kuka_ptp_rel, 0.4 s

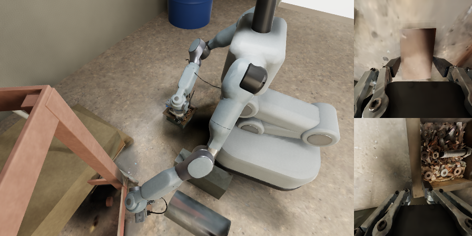R joints -12 90 -75 74 145 10 76, 287 73 82, -2 -16 -99, -25 -96 16, 24. L joints 48 -45 -29 -28 -143 16 -61, 298 638 15, 6 -12 -99, 86 51 -1, 76. Camera 59 737 1158, 21 -53 -82, -93 -36 0

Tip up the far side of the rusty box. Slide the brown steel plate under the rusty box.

R: PTP_REL {A1 -0.04, A2 0.02, A3 -0.01, A4 0.13, A5 -0.05, A6 0.13, A7 0.08}
R: GRIP(0.0)
L: PTP_REL {A1 0.53, A2 -0.03, A3 -0.16, A4 -0.55, A5 -0.17, A6 -0.22, A7 0.00}
L: GRIP(35.4)
